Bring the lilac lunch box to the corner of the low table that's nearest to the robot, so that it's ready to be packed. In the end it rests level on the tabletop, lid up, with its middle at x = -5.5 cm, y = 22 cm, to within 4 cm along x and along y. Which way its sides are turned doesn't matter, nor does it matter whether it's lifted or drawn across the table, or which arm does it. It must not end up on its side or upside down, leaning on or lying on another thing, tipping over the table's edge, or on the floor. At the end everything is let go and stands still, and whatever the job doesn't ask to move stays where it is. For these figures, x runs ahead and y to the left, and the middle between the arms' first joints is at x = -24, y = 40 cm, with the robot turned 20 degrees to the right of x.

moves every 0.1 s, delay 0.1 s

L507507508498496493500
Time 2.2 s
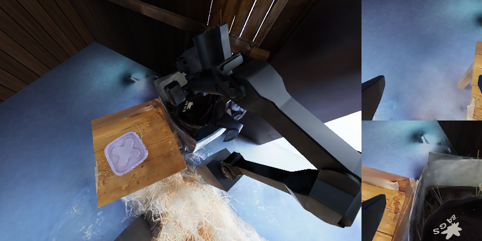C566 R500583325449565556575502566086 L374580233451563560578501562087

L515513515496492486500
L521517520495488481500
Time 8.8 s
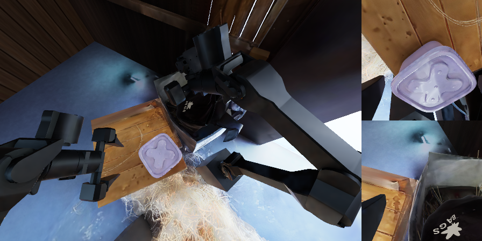C566 R500583325449565556575502566086 L446610260526596512502487599087

hold
hold
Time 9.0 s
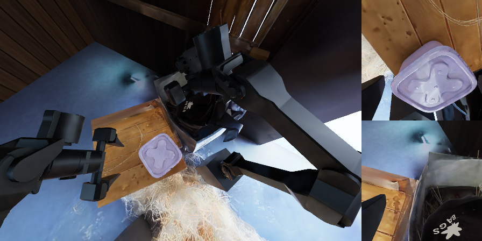C566 R500583325449565556575502566086 L446610260526596512502487599087

hold
hold
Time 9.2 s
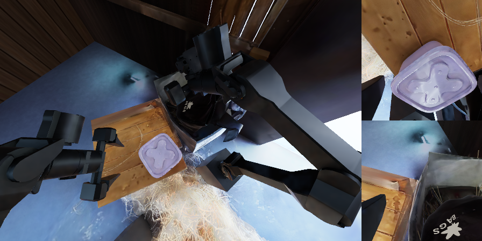C566 R500583325449565556575502566086 L446610260526596512502487599087

hold
hold
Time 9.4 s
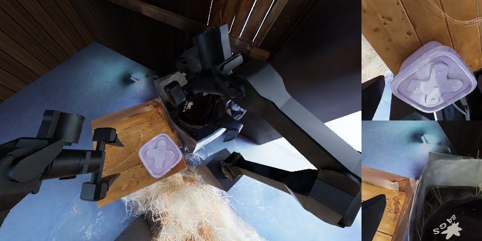C566 R500583325449565556575502566086 L446610260526596512502487599087

hold
hold
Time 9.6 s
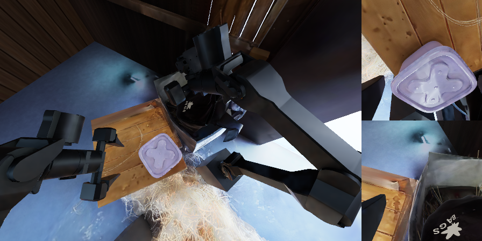C566 R500583325449565556575502566086 L446610260526596512502487599087

hold
hold
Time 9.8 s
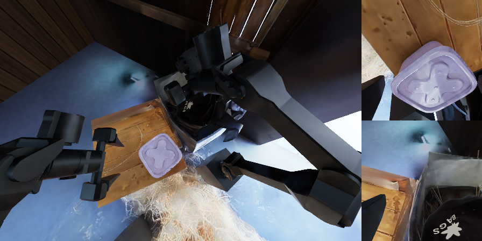C566 R500583325449565556575502566086 L446610260526596512502487599087

hold
hold
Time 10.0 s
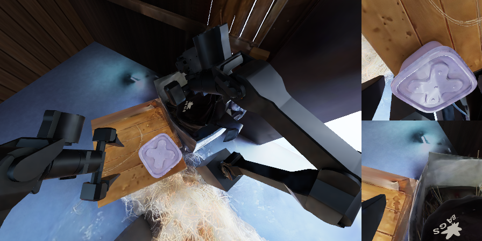C566 R500583325449565556575502566086 L446610260526596512502487599087

done
